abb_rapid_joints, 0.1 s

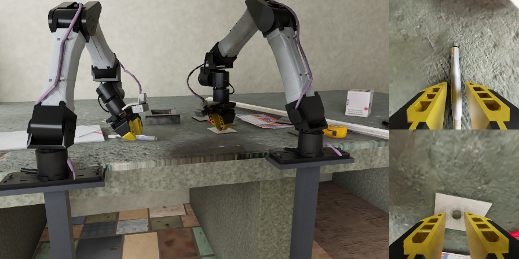R joints 21 116 80 -55 0 -90, 340 -178 19, -2 -1 -100, 93 36 -2, 31. L joints -17 122 79 -58 33 107, 304 125 13, -29 -49 -82, -86 51 0, 32. Camera -671 154 265, 95 -22 -24, -23 -97 0
T_ROB_R: MoveAbsJ [21.4,116.4,79.9,-54.8,0.1,-89.8], vmax, fine, tool0;
T_ROB_R: g_MoveTo 30.6;
T_ROB_L: MoveAbsJ [-16.7,122.0,79.5,-57.5,33.5,107.4], vmax, fine, tool0;
T_ROB_L: g_MoveTo 31.8;

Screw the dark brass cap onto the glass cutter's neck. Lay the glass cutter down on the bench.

T_ROB_R: g_MoveTo 26.2;
T_ROB_L: g_MoveTo 27.0;
